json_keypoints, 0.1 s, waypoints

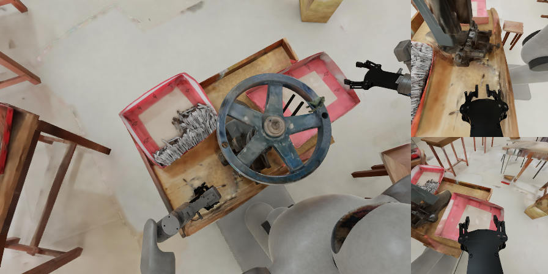R 360 -421 227, 74 32 -59, 40 -92 0, 71. L 245 182 45, 9 -71 -70, -99 -13 0, 23. Camera 273 201 1014, 17 -10 -98, -48 -88 0
{"right": {"points": [270.9, -459.6, 297.6, 341.8, -379.3, 227.1, 378.1, -462.4, 227.2]}, "left": {"points": [234.6, 267.7, 128.3, 223.8, 179.3, 45.0, 266.7, 184.8, 44.8]}}

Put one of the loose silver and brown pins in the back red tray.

{"left": {"points": [232.3, 258.0, 124.3, 221.3, 170.0, 40.8, 263.0, 174.7, 41.0]}}
